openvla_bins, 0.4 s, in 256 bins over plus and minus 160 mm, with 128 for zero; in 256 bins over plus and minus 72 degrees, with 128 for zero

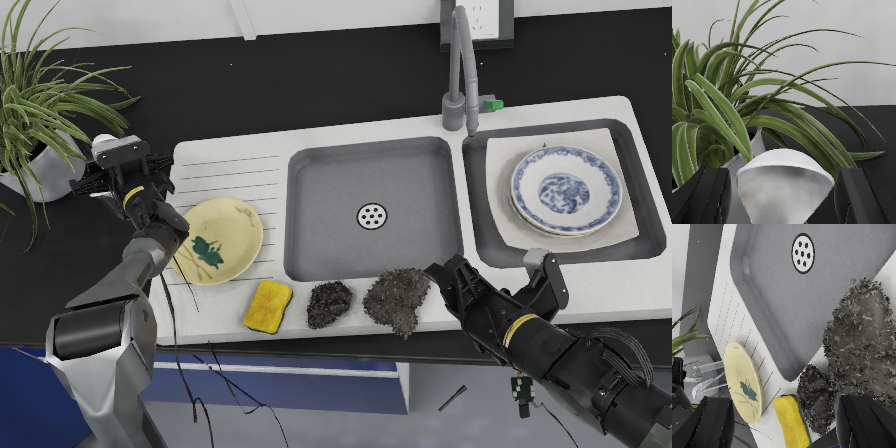R 138 83 693, -43 -27 86, 48 74 47, 42. L -380 -128 922, -58 -67 47, 80 -35 48, 42. Camera 855, -16 -48 -86

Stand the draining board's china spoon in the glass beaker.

127 128 128 128 128 127 109 109 136 144 130 145 117 52
